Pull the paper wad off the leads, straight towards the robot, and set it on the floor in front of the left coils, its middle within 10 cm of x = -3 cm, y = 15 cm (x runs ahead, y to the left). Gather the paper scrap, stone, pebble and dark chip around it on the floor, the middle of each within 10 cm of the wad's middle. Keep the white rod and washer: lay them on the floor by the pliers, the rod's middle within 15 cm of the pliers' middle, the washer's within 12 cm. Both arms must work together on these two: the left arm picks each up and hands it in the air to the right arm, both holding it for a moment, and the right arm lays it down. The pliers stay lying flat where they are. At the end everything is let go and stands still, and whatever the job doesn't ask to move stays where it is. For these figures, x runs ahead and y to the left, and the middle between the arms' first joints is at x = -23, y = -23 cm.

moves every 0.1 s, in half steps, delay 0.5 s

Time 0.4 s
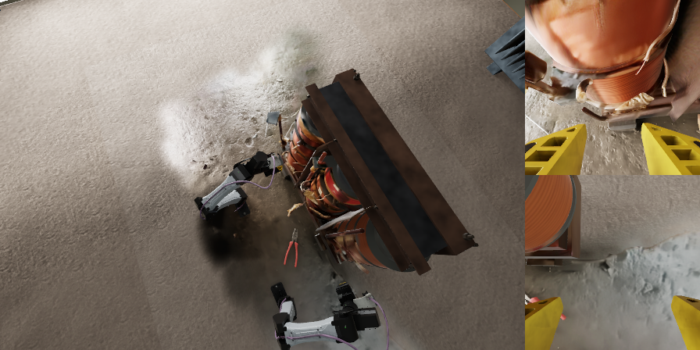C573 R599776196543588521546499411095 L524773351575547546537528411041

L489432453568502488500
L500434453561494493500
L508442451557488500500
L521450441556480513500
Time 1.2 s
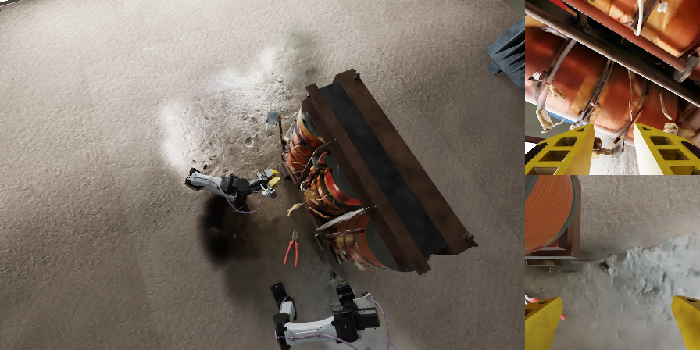C573 R599776196543588521546499411095 L521758324592494540523589460033

L556474405515500509500
L532480442504504502500
L510476478495502496500
L497472501493500492500
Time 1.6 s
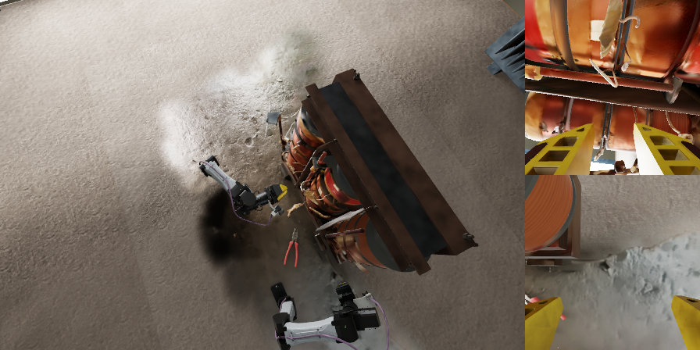C573 R599776196543588521546499411095 L531757306592495540509599492033

L496472505491500491500
L496474503491500491500
L496476505492500494500
L496478503492500494500
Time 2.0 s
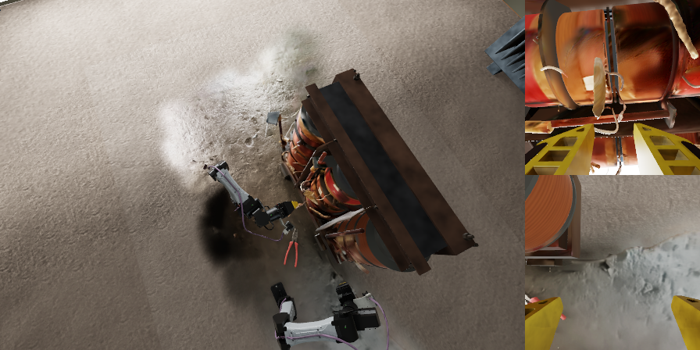C573 R599776196543588521546499411095 L540758292591499541498600508033

L496482503494500495500
L497494501
hold
hold
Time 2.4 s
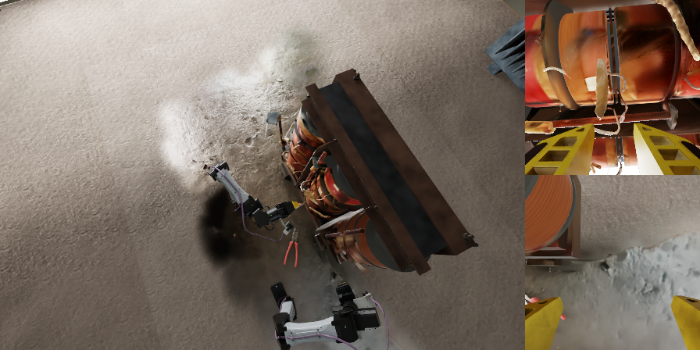C573 R599776196543588521546499411095 L540757292591498541499600507033

hold
hold
L521498503500504500500
L544494505500510500500
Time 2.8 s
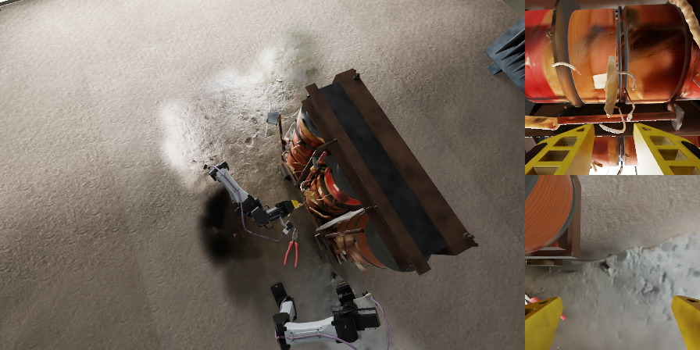C573 R599776196543588521546499411095 L540754292591497541501600504033

L565492513498510499500
L578494517498510499500
L573500510500510500500
L561504507502510501500
L546504506502506501500
L536502513502500501500
L525500507
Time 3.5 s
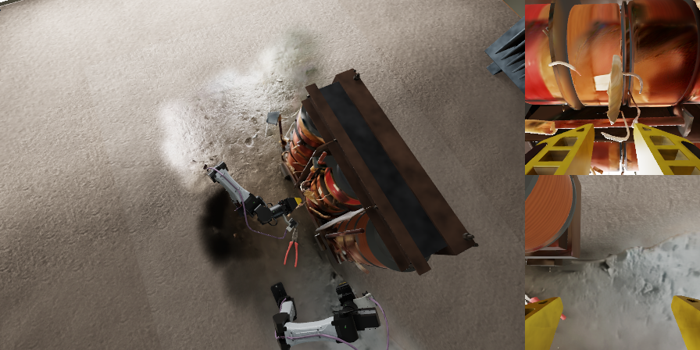C573 R599776196543588521546499411095 L546753296591497542502600503033

L519500502
L512500497
L512500499
L512502499
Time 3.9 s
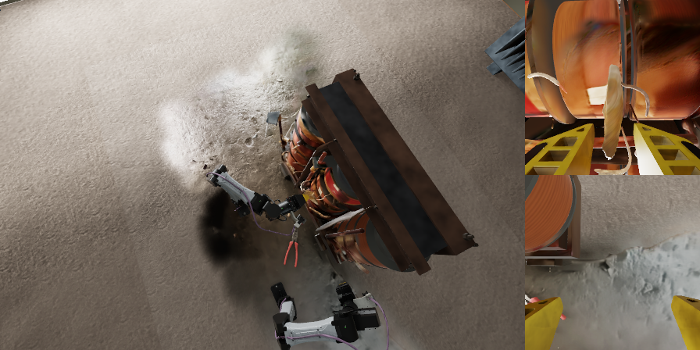C573 R599776196543588521546499411095 L553754299591497541501600503033

L512502499
L510502498
L505500498
hold
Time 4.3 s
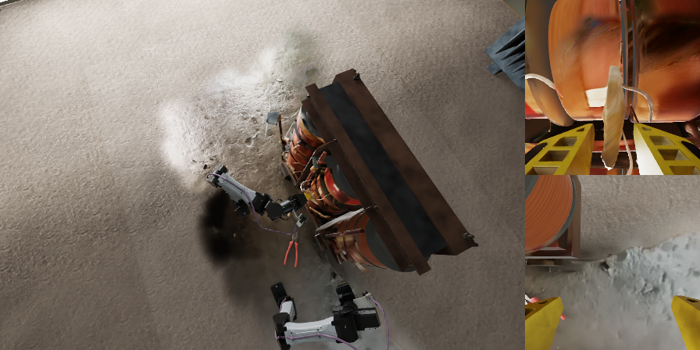C573 R599776196543588521546499411095 L554754300591497542501600503033

hold
hold
hold
hold
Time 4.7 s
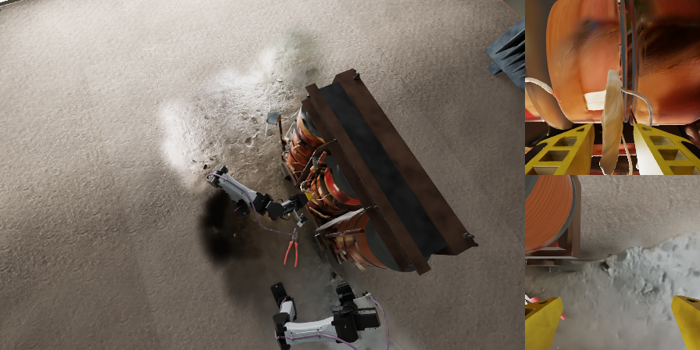C573 R599776196543588521546499411095 L555754299591497541501600504033

L500500500500500500466
L500500500500500500467
L500502500499500502487
L500506500499500502491
L500506500499500502491
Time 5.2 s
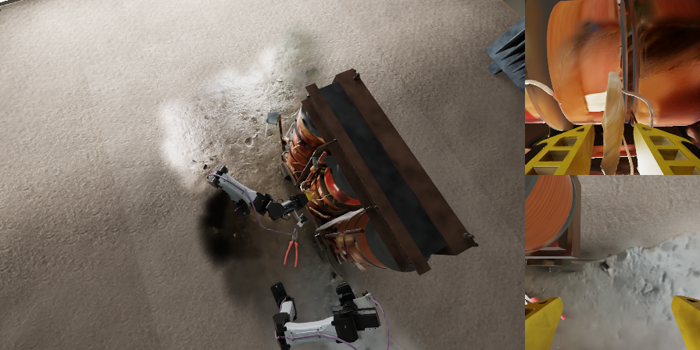C573 R599776196543588521546499411095 L555754299591497541501600504033

L500506500499500502491
L500504500
L500506500
L500506500
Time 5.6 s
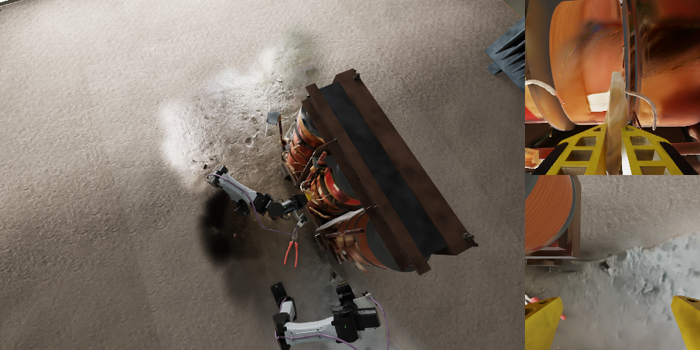C573 R599776196543588521546499411095 L555753299591497541501600504009

L500504500
L500504500
L500504500
L500504500
L500504500
L500504500
L500504500
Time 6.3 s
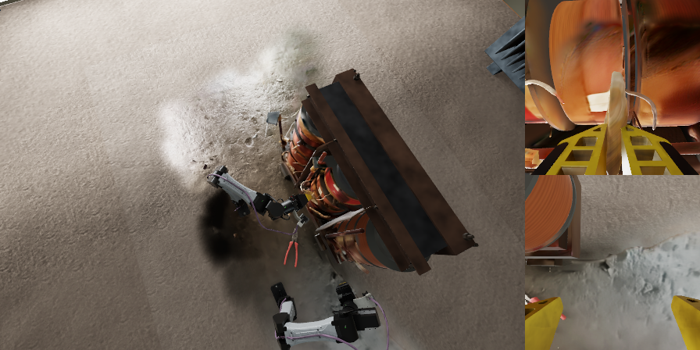C573 R599776196543588521546499411095 L555753299591497541501600504009

L500504500
L500504500
L500504500
L500504500
hold
L487504494498504499491
L476504486497508496491
L452504475495518496491
L432504466493524492491
L419508455490534493491
L415508451486540493491
L410566471462542511491
L407624491440542529491
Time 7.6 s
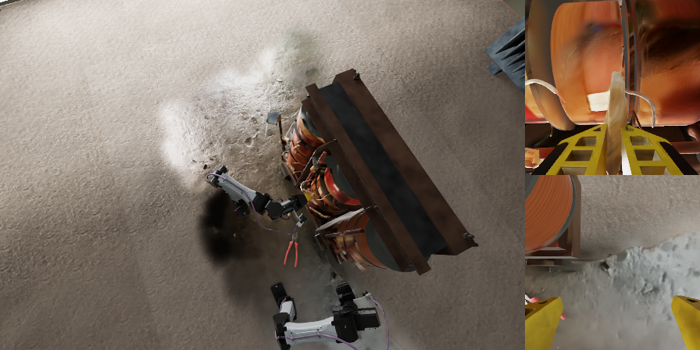C573 R599776196543588521546499411095 L554754299592497539501600503009

L415654535423522537491
L424658564415504540491
L435644582412480536491
L441634592411466529491
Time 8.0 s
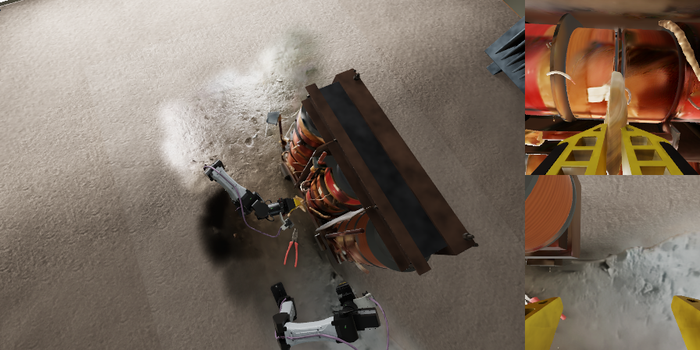C573 R599776196543588521546499411095 L541756292598498522504600493009

L448624586416456523491
L451618585420450515491
L458606580425444509491
L464600576431438505491
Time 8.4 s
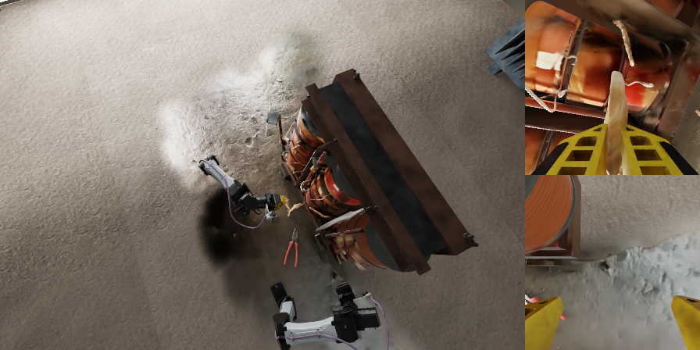C573 R599776196543588521546499411095 L526774299598517510489588454009

L469594570439436502491
L473590567445434500491
L480582566453434502491
L486576567455434506491
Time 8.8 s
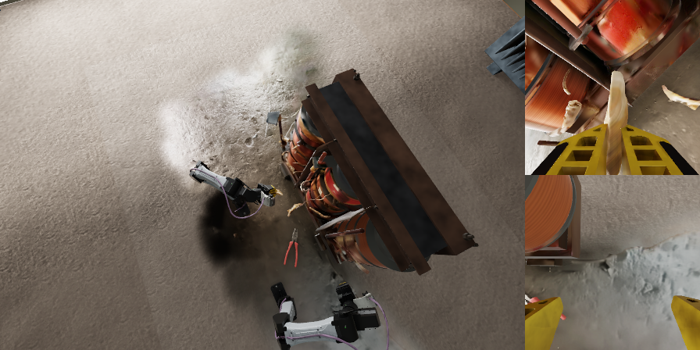C573 R599776196543588521546499411095 L519792317590535525500559419009

L499580568466440515491
L507588570474448523491
L508596557482466534491
L506596549488480539491
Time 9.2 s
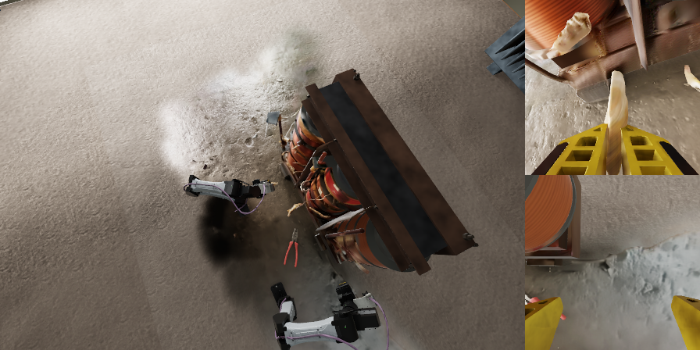C573 R599776196543588521546499411095 L513808332573550546535530411009

L502582529493496534491
L498568519497504530491
L498546508499510522491
L499532506500510520491
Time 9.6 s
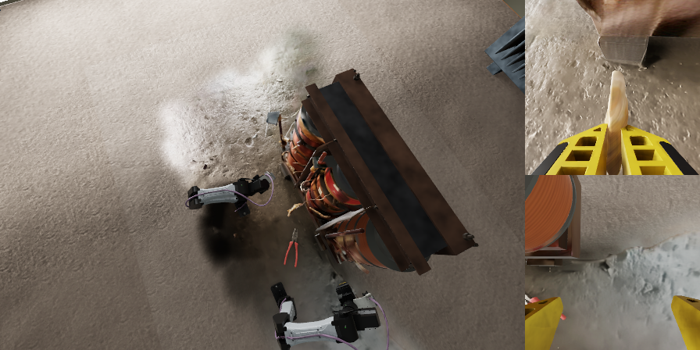C573 R599776196543588521546499411095 L510825345542570557564521426009

L504518506503512512491
L506506507504512506491
L509498509505514503491
L508496506505514503491
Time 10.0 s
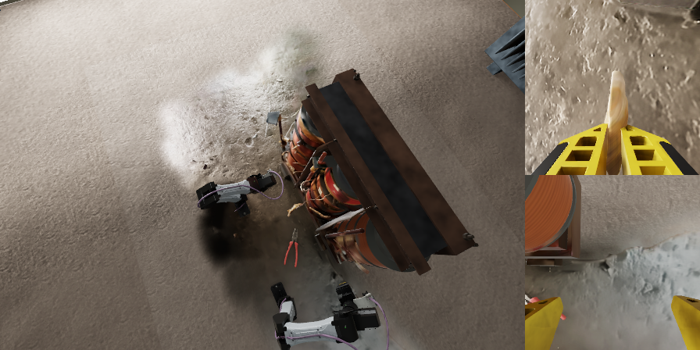C573 R599776196543588521546499411095 L507841350518583553566529431009

L509496504505514503492
L509498504505514503492
L507498503505512503492
L505498503505510503492
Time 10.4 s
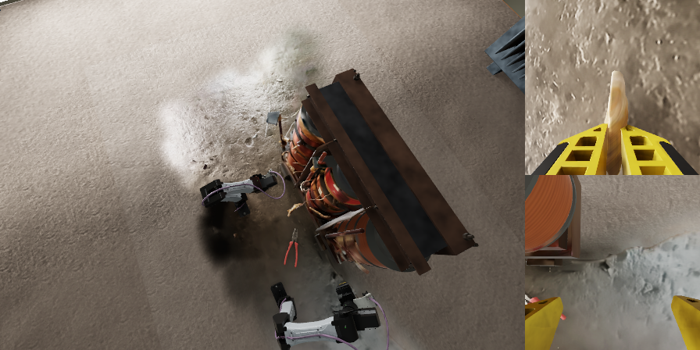C573 R599776196543588521546499411095 L506845350512585551565532431009

L502498501503508504492
hold
hold
hold
